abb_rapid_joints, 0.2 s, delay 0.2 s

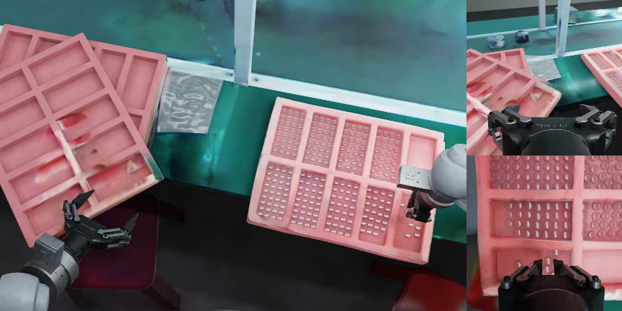R joints 21 43 -92 89 25 -35 -48, 448 -281 17, 0 0 -100, 100 -3 0, 18. L joints 130 -71 -75 -137 -29 31 30, 300 341 176, 78 -21 -59, -26 -96 -1, 102. Camera 102 57 1249, 30 6 -95, 21 -98 0
T_ROB_R: MoveAbsJ [21.0,42.7,-91.9,89.5,24.8,-34.7,-48.5], vmax, fine, tool0;
T_ROB_R: g_MoveTo 18.2;
T_ROB_L: MoveAbsJ [129.5,-70.8,-75.1,-137.0,-28.9,31.4,29.8], vmax, fine, tool0;
T_ROB_L: g_MoveTo 101.8;

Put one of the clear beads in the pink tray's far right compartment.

T_ROB_R: MoveAbsJ [21.1,42.6,-92.2,89.8,24.8,-34.7,-47.8], vmax, fine, tool0;
T_ROB_R: g_MoveTo 7.2;
